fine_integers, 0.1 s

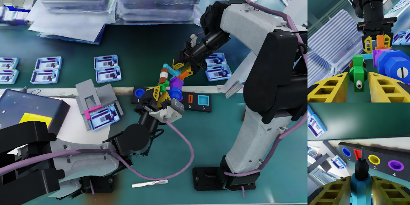R 363 -97 117, -13 61 -79, -31 -78 -55, 26. L 245 -25 173, 93 -36 2, -27 -73 -62, 26. Camera 22 2 590, 41 -1 -91, -2 -100 0
36329,-9711,11749,-24751,3392,2988,2590,24531,-2456,17293,-17908,10297,-20745,2628

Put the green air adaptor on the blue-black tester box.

36331,-9716,11748,-24744,3407,2983,673,24529,-2453,17327,-17907,10288,-20757,2258
